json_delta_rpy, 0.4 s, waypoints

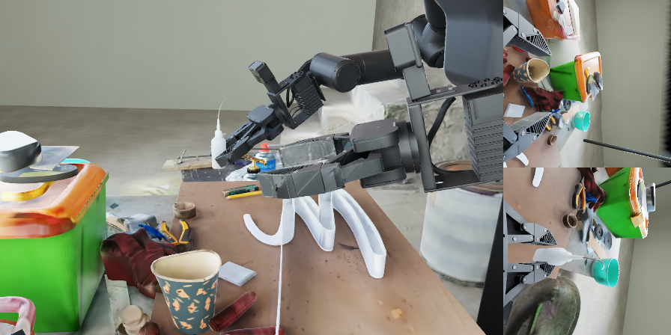R 415 -266 90, 79 31 -53, 37 -93 1, 29. L 355 192 220, 91 -31 -27, -32 -95 -1, 99. Camera 399 690 399, -6 -94 -33, -100 6 1

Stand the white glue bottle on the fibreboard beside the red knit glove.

{"right": {"position": {"x": -18.2, "y": 31.1, "z": 30.0}, "rotation": {"roll": 0.4, "pitch": 0.3, "yaw": 15.4}, "grip": 0.17}, "left": {"position": {"x": -21.8, "y": -28.8, "z": 0.0}, "rotation": {"roll": 0.7, "pitch": 1.4, "yaw": -14.5}, "grip": 0.83}}
